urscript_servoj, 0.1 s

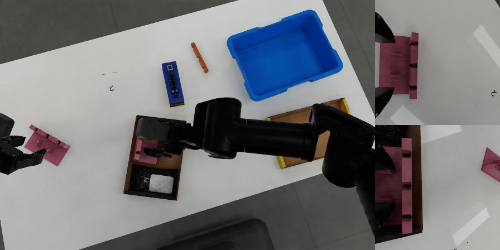R joints -48 -20 78 -86 -47 46 1, 422 91 45, 25 53 -81, 91 -42 0, 45. L joints -68 64 -96 -72 52 24 -32, 497 418 77, 30 -30 -90, -70 -71 0, 66. Camera 209 37 1024, 23 -7 -97, -29 -96 0
servoj([-0.8386, -0.3420, 1.3696, -1.5057, -0.8160, 0.8069, 0.0149]) # right
rq_move(134) # right
servoj([-1.1883, 1.1197, -1.6733, -1.2618, 0.9056, 0.4202, -0.5528]) # left
rq_move(77) # left

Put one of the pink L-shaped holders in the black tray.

servoj([-0.8315, -0.3242, 1.3789, -1.4749, -0.8025, 0.7849, 0.0253]) # right
rq_move(172) # right
rq_move(80) # left
